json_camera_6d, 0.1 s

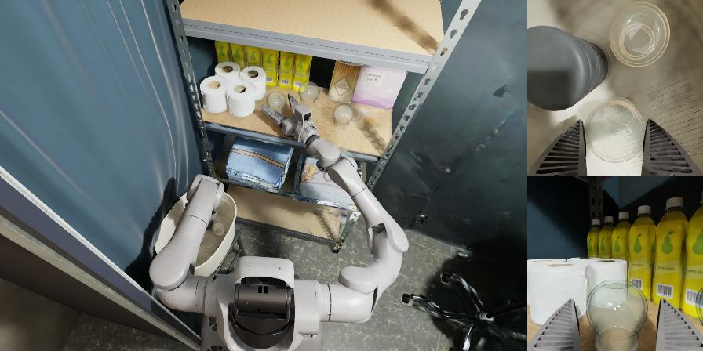R 51 -292 1243, -50 -69 52, 86 -41 29, 112. L -341 306 1580, -20 54 82, 60 73 -33, 87. Camera 1538, 1 -56 -83
{"right": {"position": [0.051, -0.292, 1.243], "rotation": [-0.016, -0.591, -0.807, 0.864, -0.414, 0.286], "gripper": 0.112}, "left": {"position": [-0.341, 0.306, 1.580], "rotation": [0.774, -0.425, 0.469, 0.600, 0.730, -0.328], "gripper": 0.087}}

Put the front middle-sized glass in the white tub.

{"right": {"position": [0.050, -0.294, 1.241], "rotation": [-0.012, -0.586, -0.810, 0.863, -0.415, 0.287], "gripper": 0.113}, "left": {"position": [-0.341, 0.306, 1.580], "rotation": [0.773, -0.425, 0.471, 0.600, 0.730, -0.328], "gripper": 0.082}}
